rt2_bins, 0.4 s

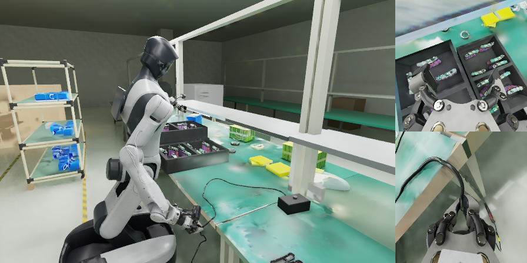R 117 -514 -61, 80 -33 -50, -56 -71 -43, 6. L 458 450 398, 76 -31 -56, -37 -93 1, 121. Camera -332 -1364 714, 43 87 -25, 89 -45 0

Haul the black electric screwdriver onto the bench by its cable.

0 128 129 132 127 132 128 255 128 128 128 128 128 128 0
